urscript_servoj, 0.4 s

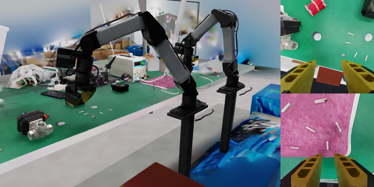R joints 3 99 57 -40 0 1, 313 -214 36, 13 1 -99, 3 -100 -1, 27. L joints 61 126 106 -60 11 42, 257 622 91, 26 6 -96, 29 -96 2, 60. Camera -520 1098 407, 65 -69 -30, -73 -68 0
servoj([0.0476, 1.7264, 0.9889, -0.7010, -0.0031, 0.0186]) # right
rq_move(182) # right
servoj([1.0607, 2.1923, 1.8465, -1.0404, 0.1972, 0.7390]) # left
rq_move(93) # left

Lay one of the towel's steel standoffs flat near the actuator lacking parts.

servoj([0.0480, 1.8311, 1.0512, -0.6901, -0.0013, 0.0348]) # right
servoj([1.0292, 2.4259, 2.1104, -1.0290, 0.1342, 0.6007]) # left
rq_move(96) # left
